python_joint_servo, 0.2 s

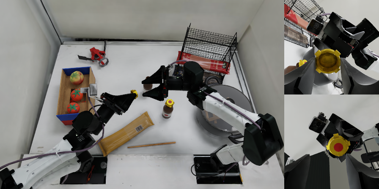R joints 32 81 55 18 -52 106, 241 28 303, 9 99 -10, -42 -5 -91, 54. L joints -47 35 22 25 -10 -55, 211 87 295, 79 -58 19, -45 -33 83, 38. Camera -155 46 951, 49 -1 -87, 0 -100 1
right.servo_j([0.562, 1.419, 0.952, 0.312, -0.912, 1.858])
right.gripper.move(0.054)
left.servo_j([-0.815, 0.612, 0.377, 0.440, -0.176, -0.952])
left.gripper.move(0.038)

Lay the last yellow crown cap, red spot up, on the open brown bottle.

right.servo_j([0.585, 1.409, 0.943, 0.268, -0.932, 1.849])
right.gripper.move(0.055)
left.servo_j([-0.820, 0.612, 0.375, 0.452, -0.196, -0.945])
left.gripper.move(0.032)
